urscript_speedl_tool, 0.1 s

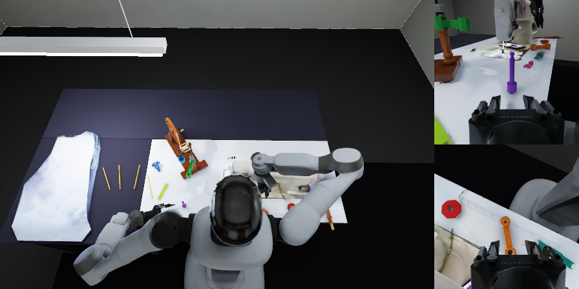R 241 1304 399, 11 95 -30, -90 -3 -43, 48. L -250 1400 377, 88 32 35, 36 0 -93, 43. Camera 1427, 0 87 50, 100 0 0

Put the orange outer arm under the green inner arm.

speedl(in_tool([0.002, -0.019, 0.141, 0.19, -0.03, -0.34]), a=5) # right
rq_move(135) # right
speedl(in_tool([-0.005, 0.004, 0.008, 0.00, 0.00, 0.00]), a=5) # left
rq_move(146) # left
